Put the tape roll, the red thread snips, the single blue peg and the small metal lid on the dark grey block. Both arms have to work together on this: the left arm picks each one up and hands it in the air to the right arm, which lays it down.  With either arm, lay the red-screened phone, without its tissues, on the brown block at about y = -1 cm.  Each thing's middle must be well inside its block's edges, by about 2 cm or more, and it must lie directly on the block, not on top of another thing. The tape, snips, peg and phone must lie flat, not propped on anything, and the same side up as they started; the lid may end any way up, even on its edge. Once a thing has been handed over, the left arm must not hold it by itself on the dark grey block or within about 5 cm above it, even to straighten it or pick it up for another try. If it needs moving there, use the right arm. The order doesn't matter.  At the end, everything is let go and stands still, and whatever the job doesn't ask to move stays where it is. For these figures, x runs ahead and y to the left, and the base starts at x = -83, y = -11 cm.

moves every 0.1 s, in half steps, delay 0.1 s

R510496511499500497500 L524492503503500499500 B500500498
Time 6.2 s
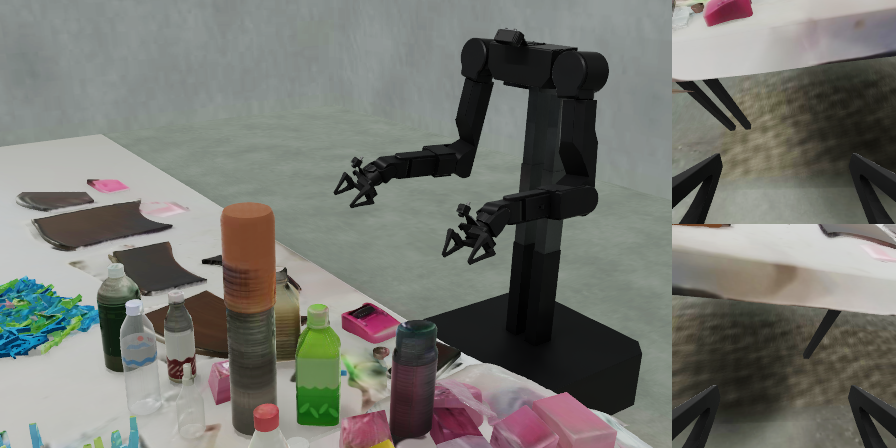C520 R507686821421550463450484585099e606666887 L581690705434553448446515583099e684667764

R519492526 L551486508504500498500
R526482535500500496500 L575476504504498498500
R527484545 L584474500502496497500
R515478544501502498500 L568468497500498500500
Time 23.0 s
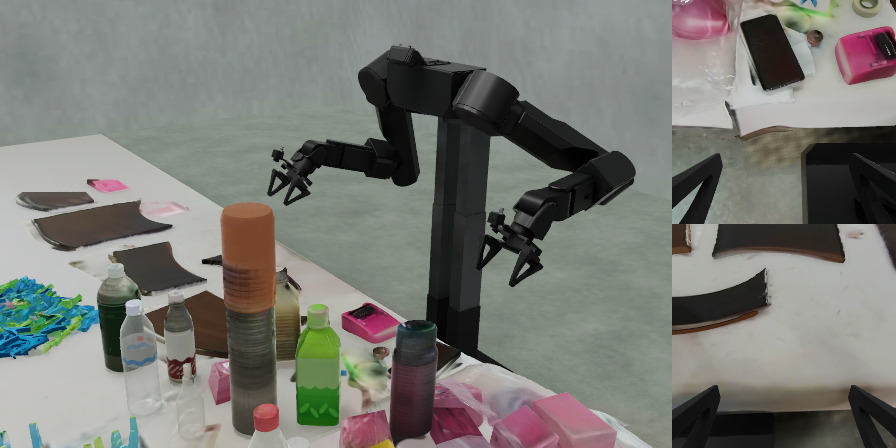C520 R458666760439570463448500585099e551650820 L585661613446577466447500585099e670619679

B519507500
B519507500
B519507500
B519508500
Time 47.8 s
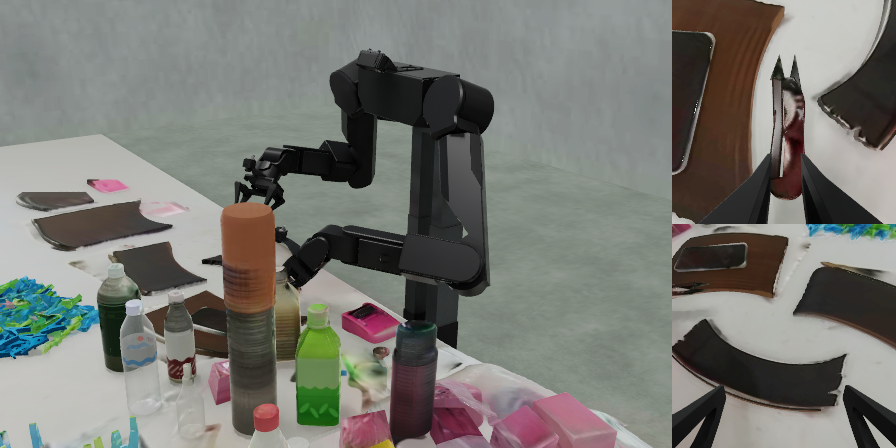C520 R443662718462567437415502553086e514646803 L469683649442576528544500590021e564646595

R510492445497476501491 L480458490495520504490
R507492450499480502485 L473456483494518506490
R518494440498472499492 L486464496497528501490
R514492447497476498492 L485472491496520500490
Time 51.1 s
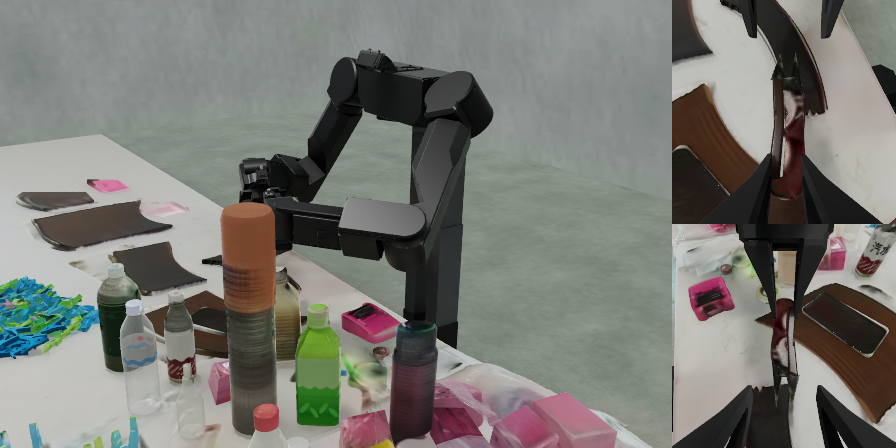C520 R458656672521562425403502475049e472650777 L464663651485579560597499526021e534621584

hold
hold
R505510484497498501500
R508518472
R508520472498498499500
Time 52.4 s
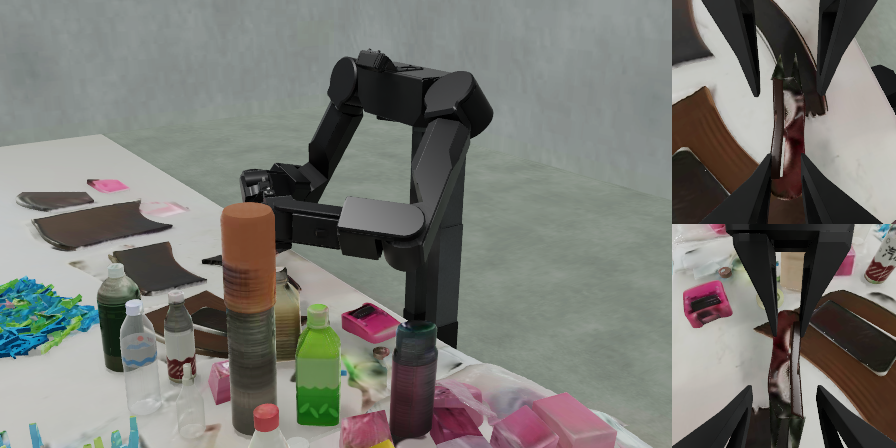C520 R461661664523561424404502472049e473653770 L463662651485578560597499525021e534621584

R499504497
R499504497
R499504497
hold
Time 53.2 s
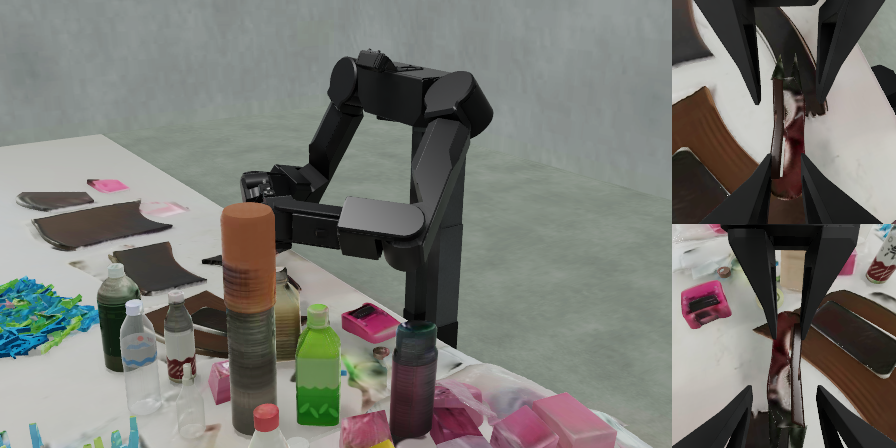C520 R461662663523561424404502472049e473654768 L463662651485578560597499525021e534621584

R500502500
R498504499
R498504499498500499492
R500502500498500499492
R500502500500500500485
R500500500500500500485
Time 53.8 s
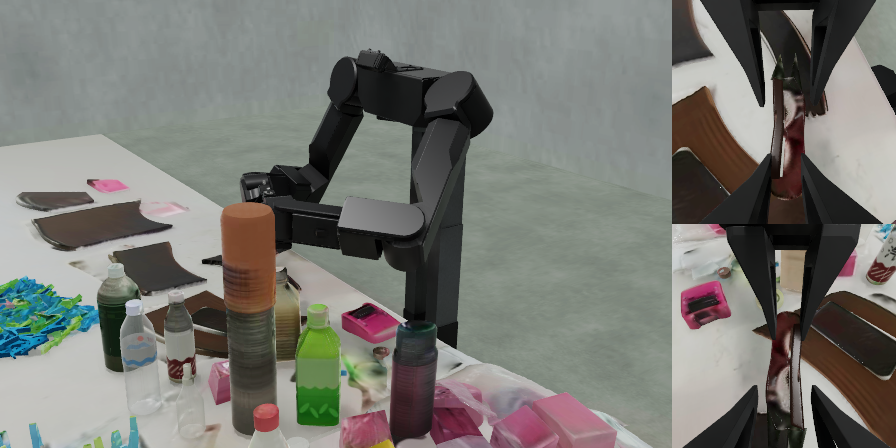C520 R461663662523560424404502472037e473654768 L463662651485578560597499525021e534621584

R500500500500502500485
R499500502500502500485
R502500501500500500487
R501500503500500500487
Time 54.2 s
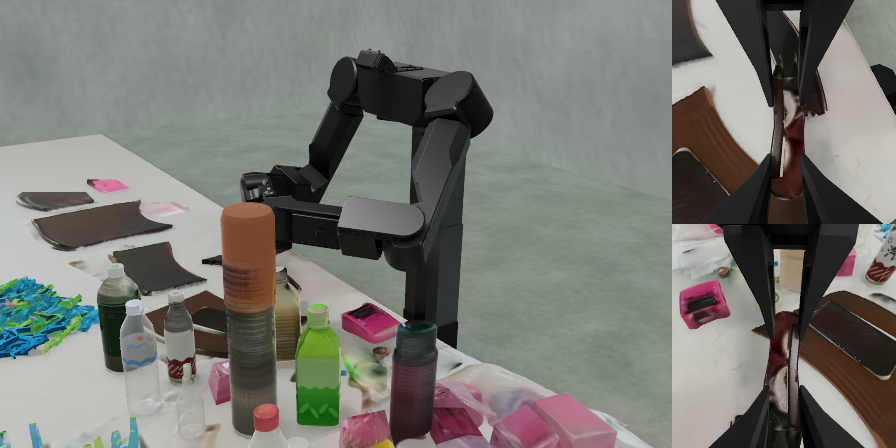C520 R461663662523560424404502472022e473654768 L464662651485578560597499525021e534621584

R501500503500500500492
R501500503500500500492
R501500503500500500492
hold
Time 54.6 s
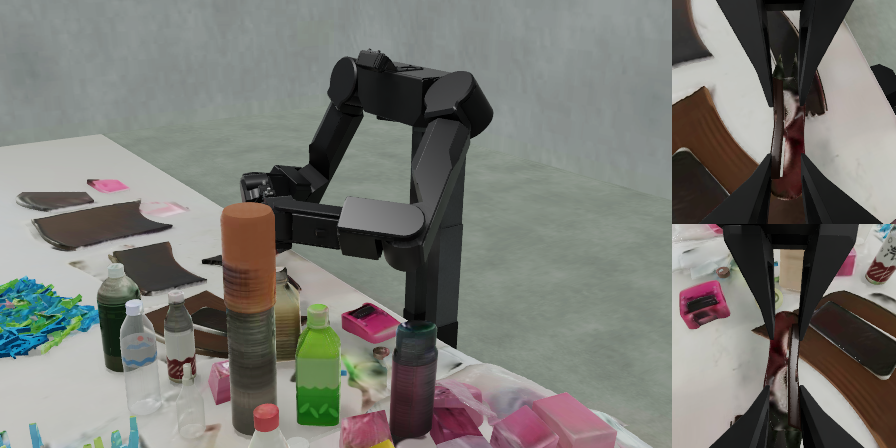C520 R461663662523560424404502472022e473654768 L464662651485578560597499525021e534621584

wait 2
L502500501500500500528
L502500501500500500528
L500500500500500500520
hold
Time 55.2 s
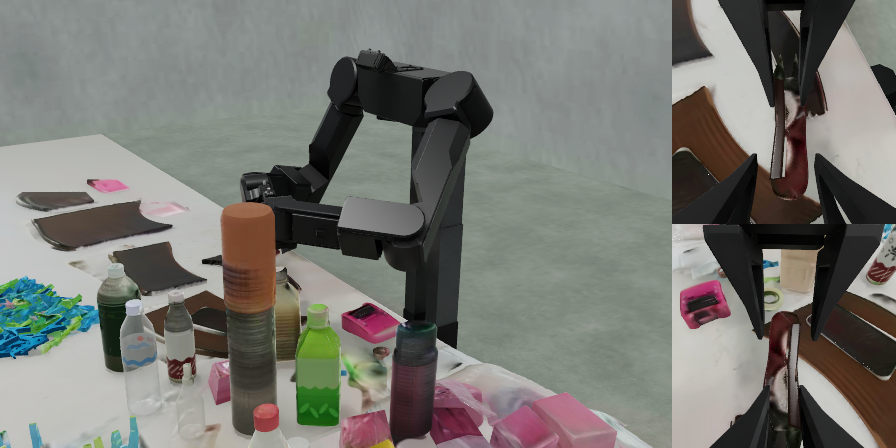C520 R461663662523560424404501472021e473654768 L464662651485578560597499525045e534621584

hold
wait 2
R493486519503500499490 L505480484
R487472537 L509462470
R464488551505510503490 L525474447494492501500
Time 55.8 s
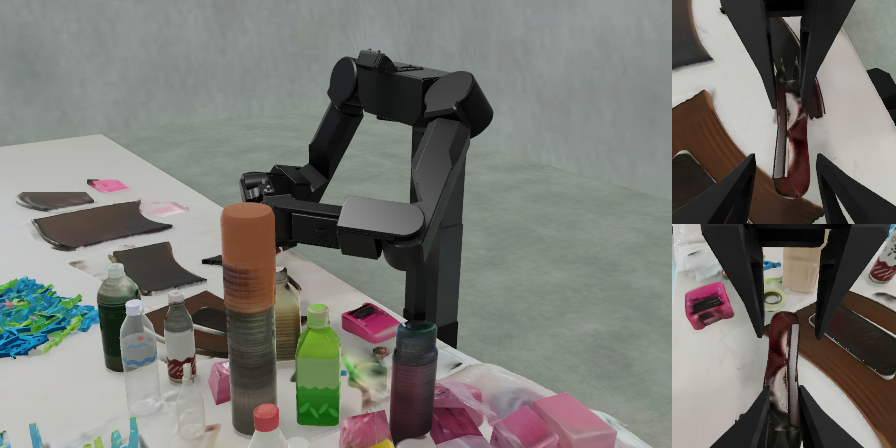C520 R461662664525560424404504471021e473653770 L463659651486577562597498525047e535620583

R445506551504520505490 L546500432496484500500
R453516542503520502490 L555516445498484496500
R455526538503520499490 L554526453499484497500
R442526537500524500490 L557524457497484501500
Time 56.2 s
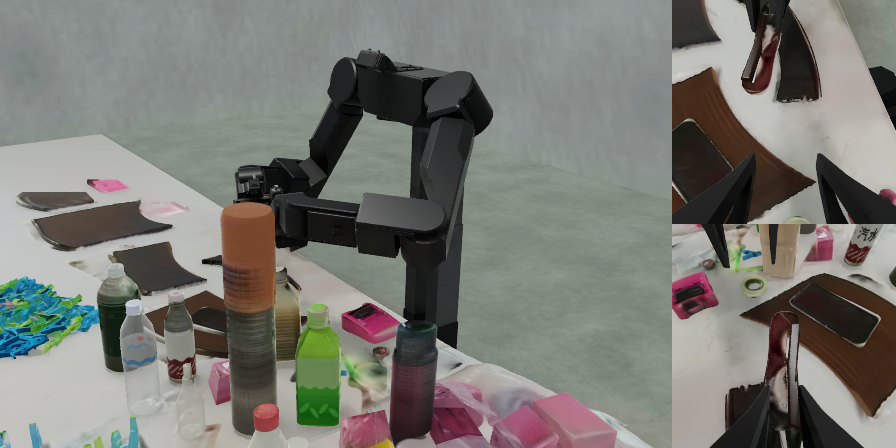C520 R453662672516562423402502482021e474651777 L469658642481579559595499532047e544617578

R432530543503528499490 L565528448498480499500
R428532545505528499490 L567528445498480496500
R428524541504526498490 L563526447498478496500
R427522540504526498490 L560522448497478498500
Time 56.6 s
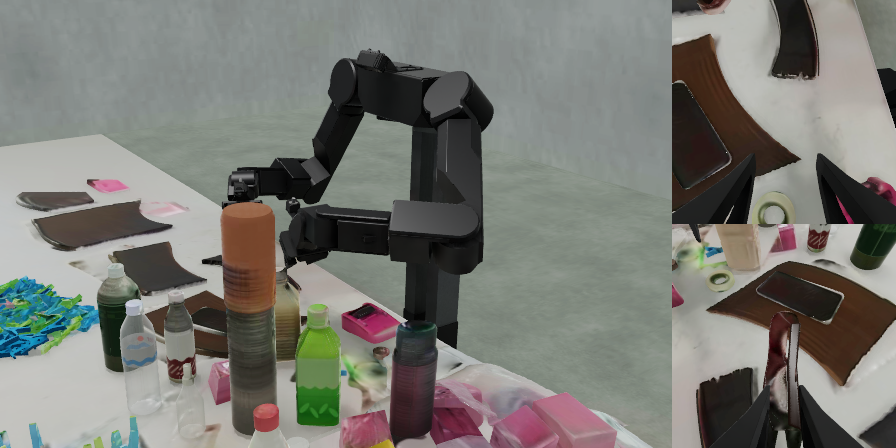C520 R441666678503562421400502498021e477651780 L479663633474579555590499544047e560618575

R426522541505526499490 L567524447497480498505
R427522540505526499490 L566524446497482498505
R427520540504526500490 L565524448499484497500
R425518539504528500490 L563526447497484498500
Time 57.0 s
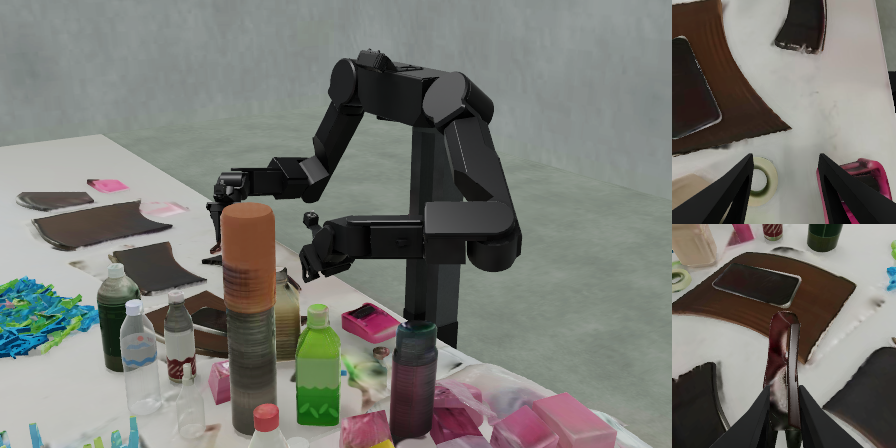C520 R428669683490563423401503515021e477650782 L490667624467579551583499555050e575616573

R425518539503528499490 L565526444497486498500
R427520535503526499490 L566524446498488496500
R425520534503526499490 L563526442496486495500e567474506
R423516530502526501490 L565526444497488498500e564474506
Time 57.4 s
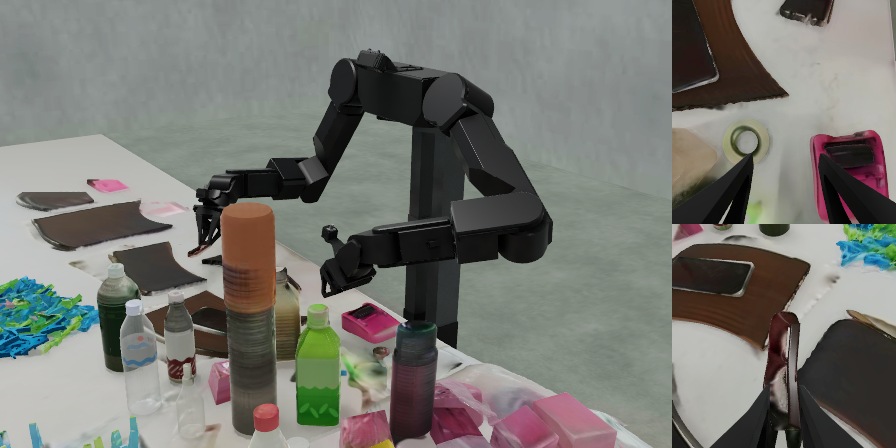C520 R415674690477565428406503533021e477650782 L500672615462579547578500563050e588611573

R426514530502526501490 L567526445498488496500
R429518527500526500490 L567526440496484495500
R429518525500526500490 L565524436496482495500
R431518526499526497490 L571526438495482492500
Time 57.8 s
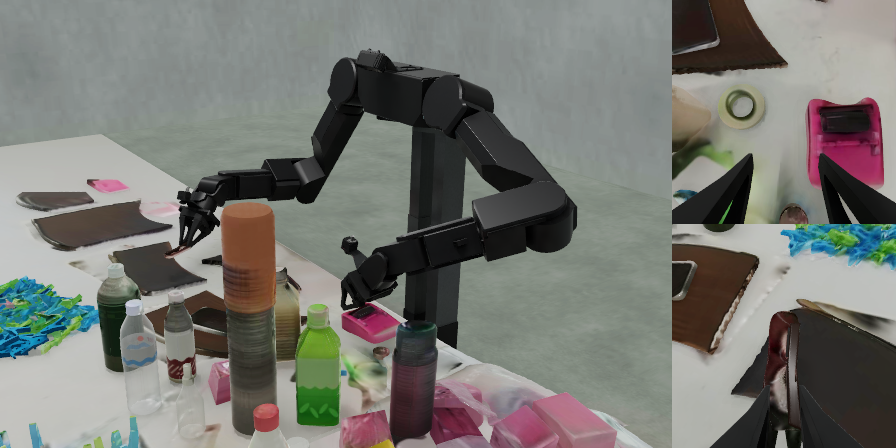C520 R401677696464566434413501549021e475650780 L510676607458578545573500568050e598606574

R434516523499524497490 L556532443494482494500
R441516520501520498490 L546536455494486494500
R451516515500518500490 L536536468496488495500
R460512511500514500490 L532528470498490496500
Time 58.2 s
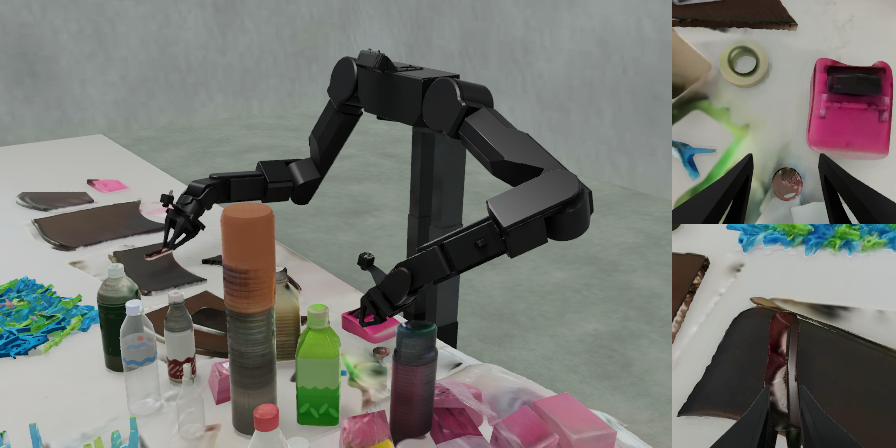C520 R389680701455567441421500561021e472650777 L518681600454579540566500575050e603601575

R478508505499508497490 L527518474496494495500
R485510502498506499490 L518520478496496495500
R488512500497506501490 L514522485
R490516501498506499490 L512524488
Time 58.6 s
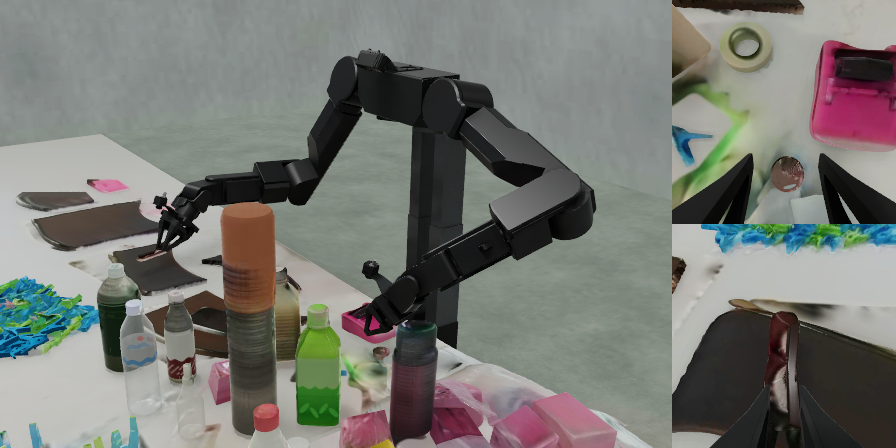C520 R385682703452567444424500565021e471650775 L520685597453580538564501577050e604601575

R490514501 L513524494
R490512501498504499490 L512524500
R488510500500506500490 L511524502
R489512498 L510524499
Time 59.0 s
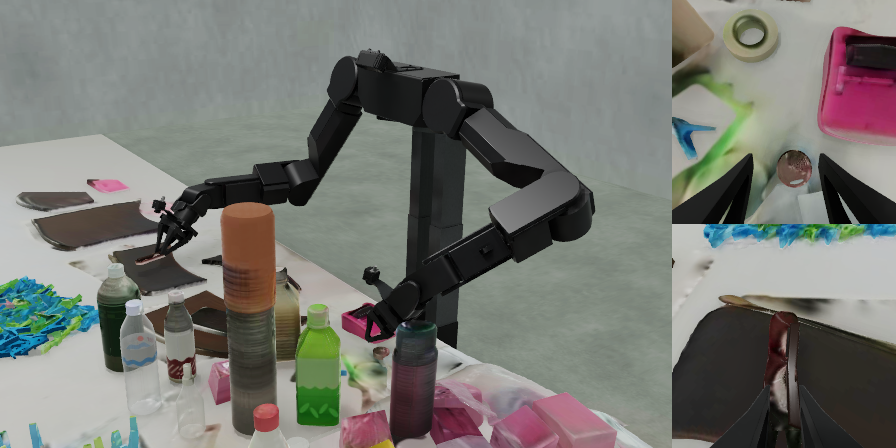C520 R384685704450567445426500567021e471650774 L521687595453580536563502577050e604602575

R494508494 L511522502
R496504495 L511516502
R499502495 L514512504
R499500495 L513512501
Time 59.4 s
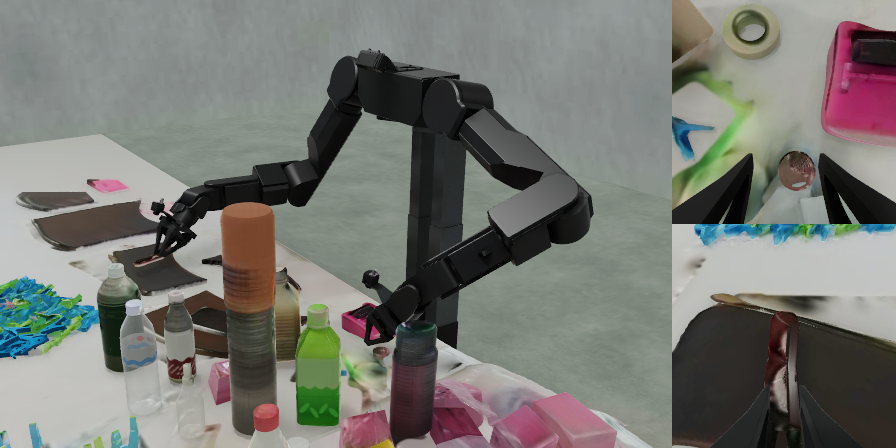C520 R383686704449567446427500569021e471651774 L520689595453580536563502578050e603604576

R499500495 L513510501
R499500495 L513512501
R499500495 L512512503
R499500495 L512510503
R498500496 L512510503
L512510503
L512510503
L512510503
L512510503
L512510503
R499512497 L517522503
R498520499 L518530504
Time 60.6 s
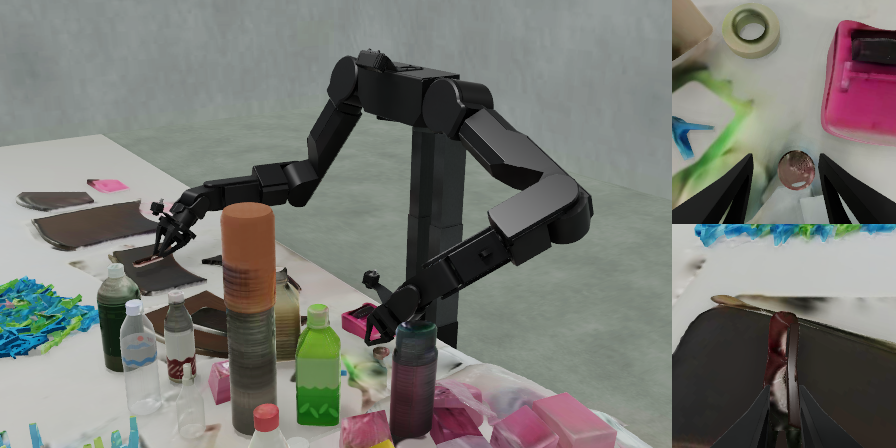C520 R382687703449567446427500569021e471651773 L521689595453580536563502578050e603604576

R503526499 L515530507
R503522502 L507524504
R503520499 L504520500
R504520498 L507520500
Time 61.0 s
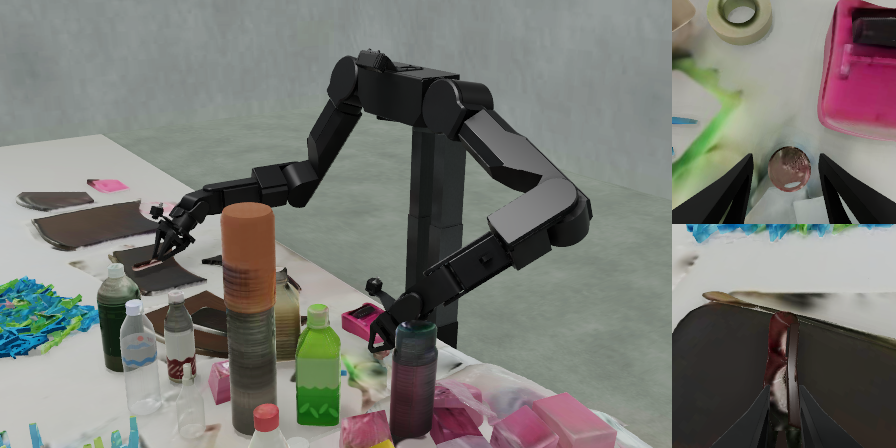C520 R382690704448567446428500569021e471651773 L522694596454581536563501577050e603606576

R505520496 L506520501
R506516494 L505518503
R505514496 L505516503
R504510498 L504512500
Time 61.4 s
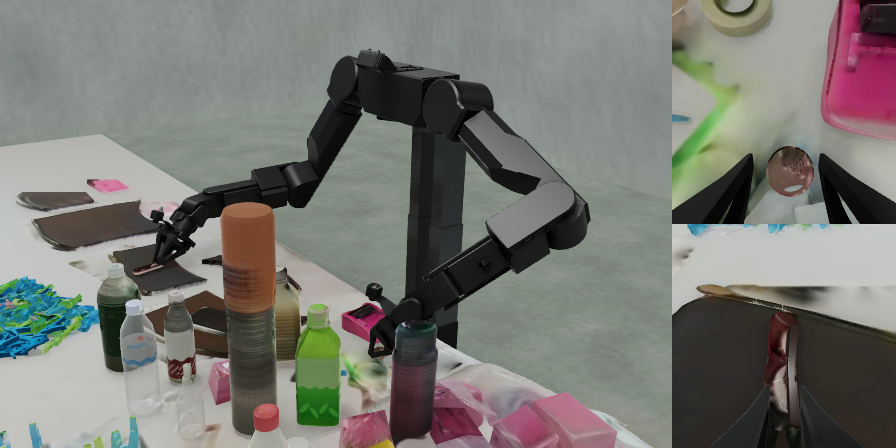C520 R382692704448567446428501570021e471651772 L523696596454581536563501578050e602608577

R504508498 L504510500
R505506496 L506508501
R505504496 L505506503
R505504496 L506504501
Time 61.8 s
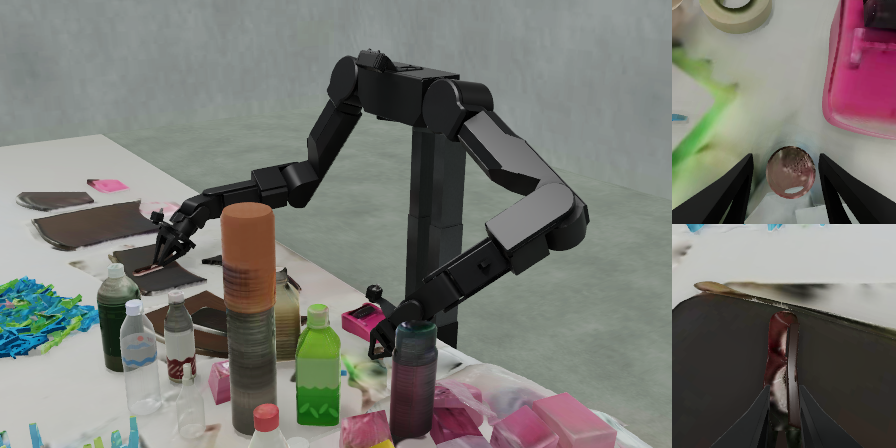C520 R382693704448567446428501570021e471651772 L523697596454581536563501578050e602608577

R505504496 L504504500
R504502498 L504504500
L504504500
L503504502
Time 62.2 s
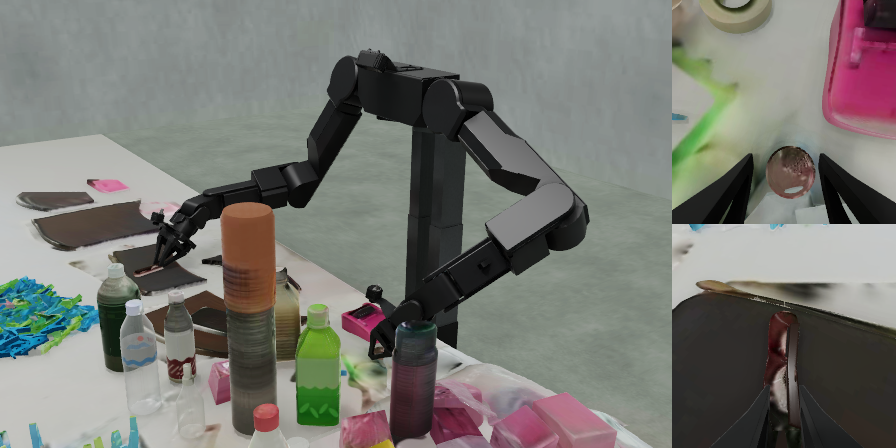C520 R382694704449567446428500569021e471651772 L523697596454581536563501578050e602608577

L503504502
L503504502
L503504502
L503504502
L503504502
L503504502
R500502500500500500528 L503502502501500498492
R500502500500500500528 L502502501498500499492
R500500500500500500520 L500500500500500500485
L501498503500500500485
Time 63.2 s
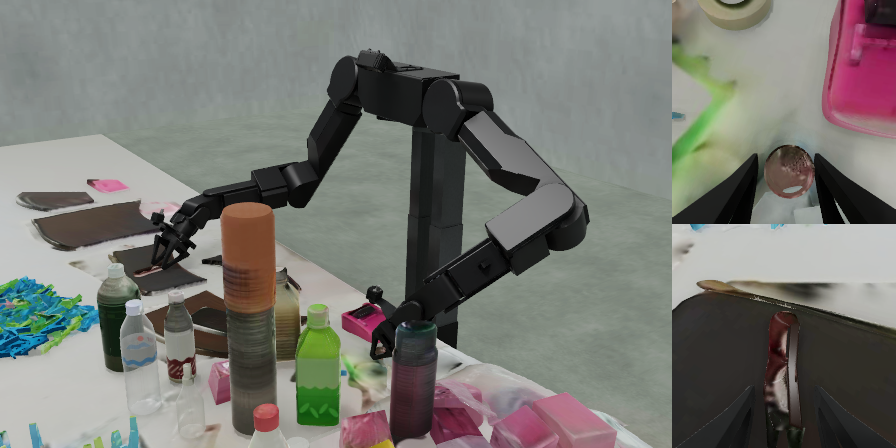C520 R382694704449567446428500569046e471651772 L523698596454581536563501578040e602608577

L500498500500500500485
L501498503500502500485
L499498502500500500492
L499498502500500500492
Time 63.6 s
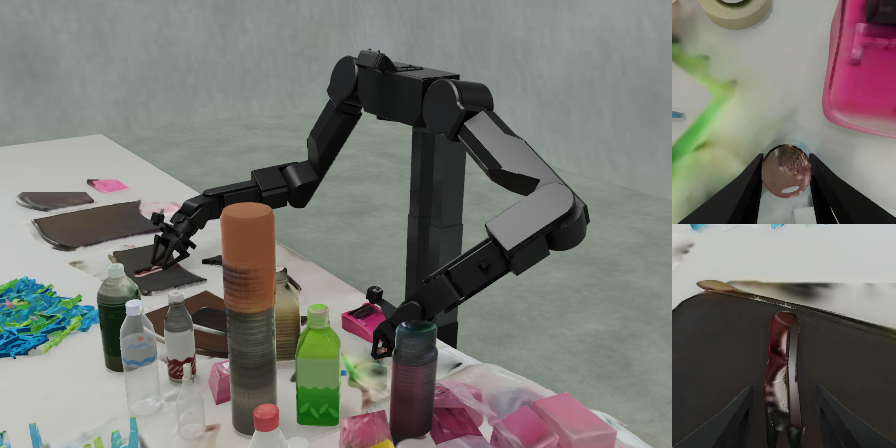C520 R382694704449567446428500569047e471651772 L523698596454581536563501578034e602608577

R506478506 L501474503500500500492
R512454512 L501448503
R534430497487494511500 L484422495513500498490
R554430493477490519500 L469406481521498496490
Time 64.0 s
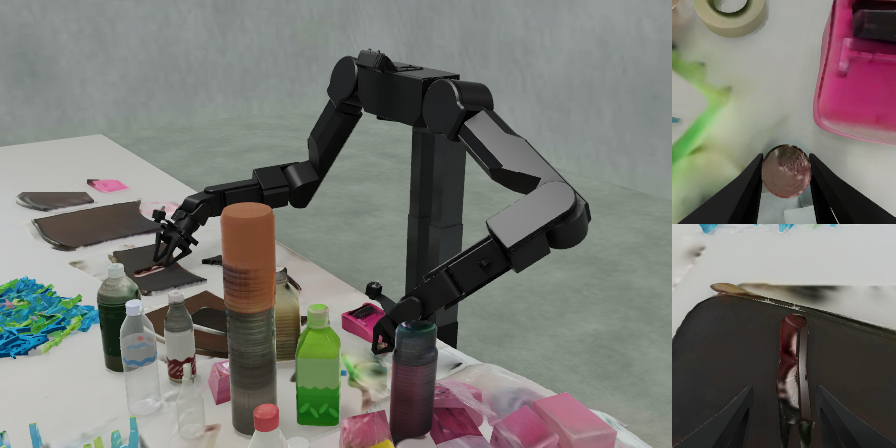C520 R385689702450567444426502568047e473652773 L524694599456581540562495578034e602607576

R568452492479488515500 L436418475516494500490
R564462488482488515500 L433440487514492497490
R554460484482490515500 L439456507517492496490
R560462483482492515500 L437462534520494498490
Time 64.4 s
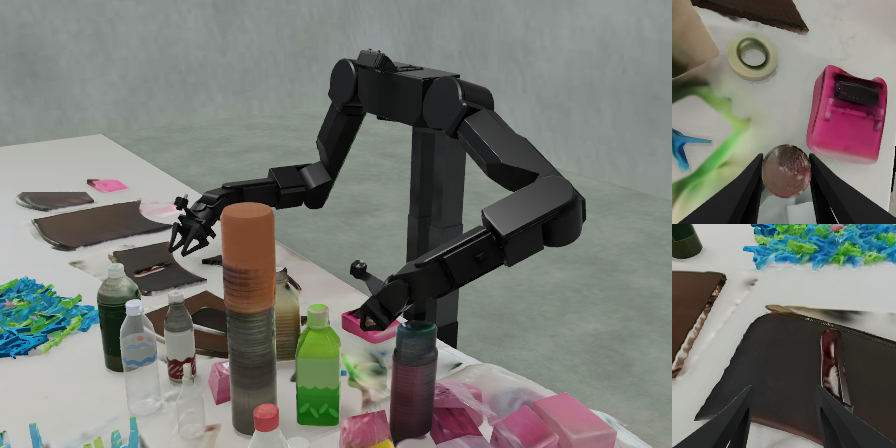C520 R397681698450553431420503561047e483654779 L515680598458576549558481579034e599605574

R564466480479494515500 L447470545520496494490
R568470481480492514500 L449468549519498493490
R566470484482494515507 L447466552520496494490
R562466487482494517507 L449464556519496495490
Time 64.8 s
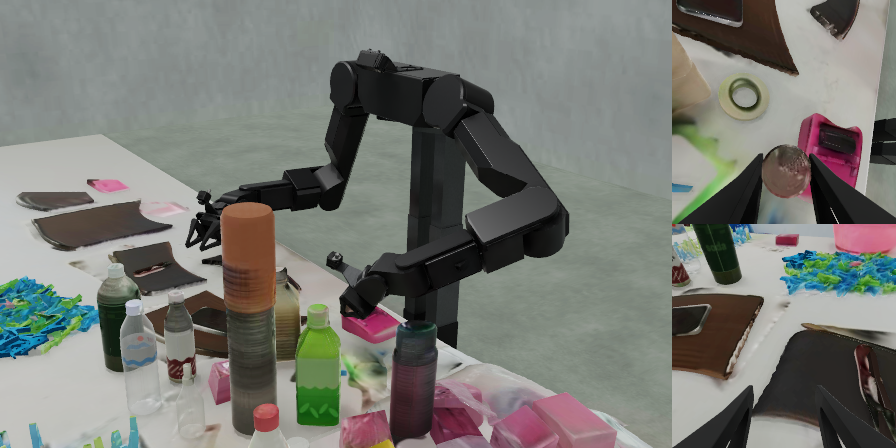C520 R410676693450537422417504555048e492657781 L505675606460570558551464578034e593610574

R566466484482494515500 L452464560519498495490
R564468483483494513505 L452460562521498496490
R565466481480494514505 L452460560521496496490
R565466481482492515500 L453458561523498497490
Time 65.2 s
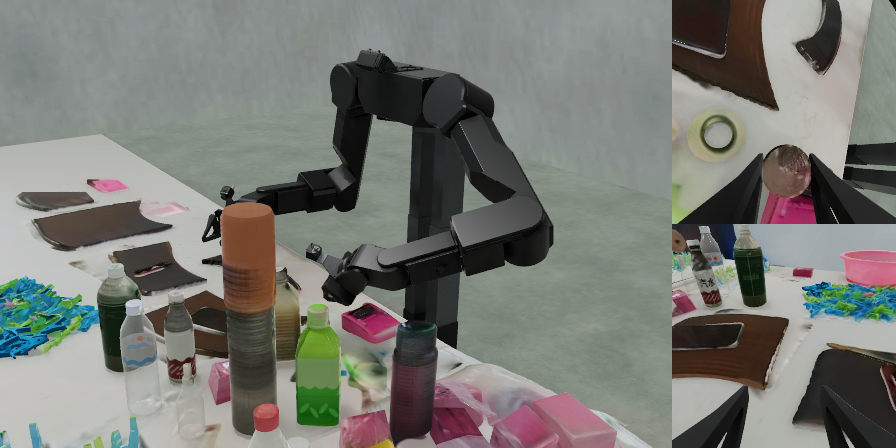C520 R423670689451521416414502551056e502659783 L496670617461564566544450574034e586615575

R566468480483490513500 L455456562522498499490e469534512
R565466479483490513500 L453456558520496498490e471534513
R567470475483490513500 L453450558523494500490
R571472473481490512500 L455450554522496499490
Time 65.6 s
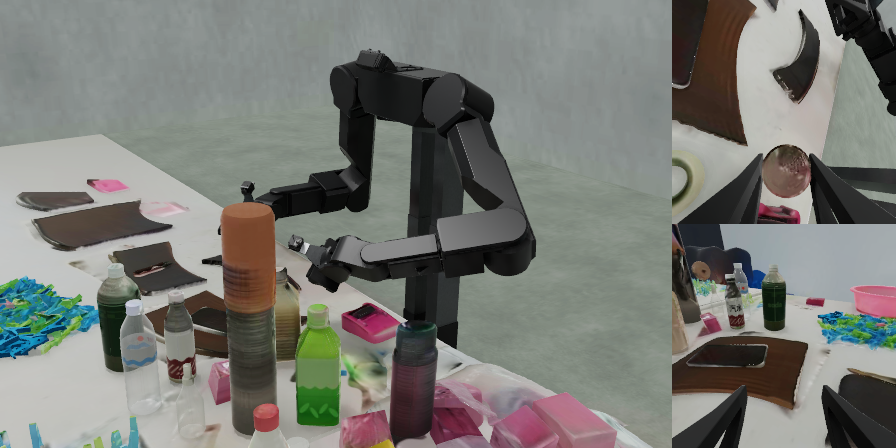C520 R434663685454505411411499545057e510660783 L488665628461554574538436567034e580621577

R571472473481488512500 L454450552523496497490
R569472472484488511500 L451446550522496499490
R568472474484490511500 L453446551520500498490
R571470473481490512500 L453446551521502496490
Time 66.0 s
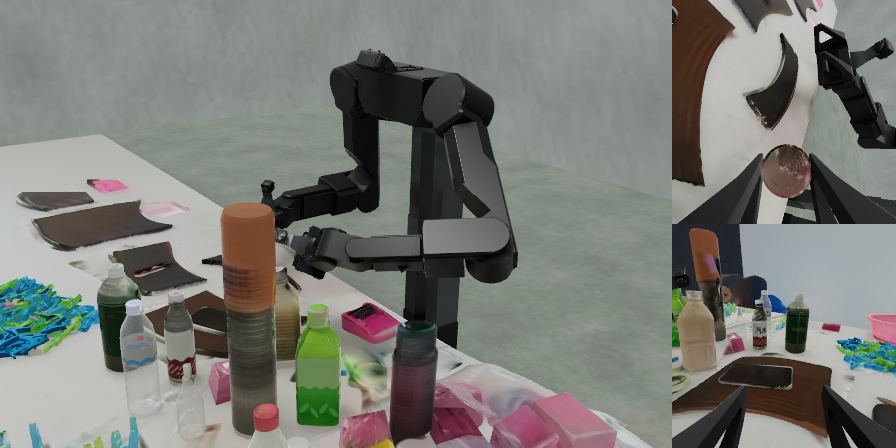C520 R447658680462489408408495539057e516661782 L479659639460544580530424557034e573627579

R571472473481490512500 L449446549521502496490
R562474472484490511500 L454452544521504496490
R552476473485492509500 L461462537517502496490
R541480478488494509500 L466470528514500497490
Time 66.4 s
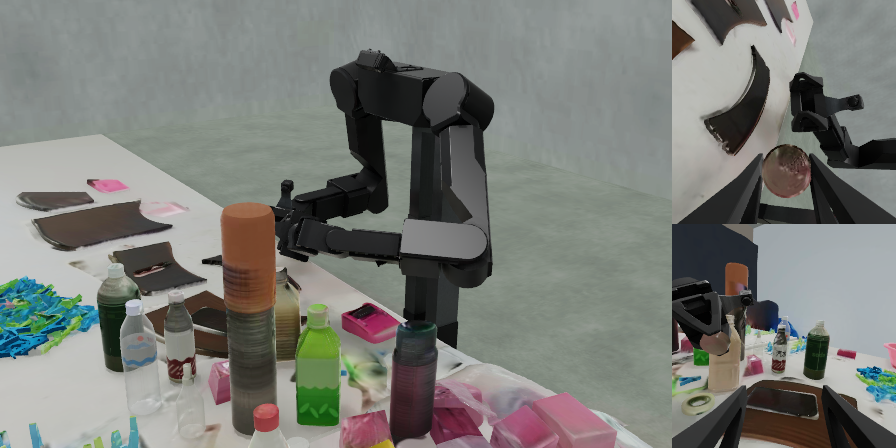C520 R460653674470474408406491533057e521662779 L471650649463532587527414544034e563631582

R534486483490496505500 L473474521511502497490e472516515
R521490492494498501500 L479482511e481512512
R513492490497498501500 L479478508506498501490
R508488486496498502500 L483480501507496500490
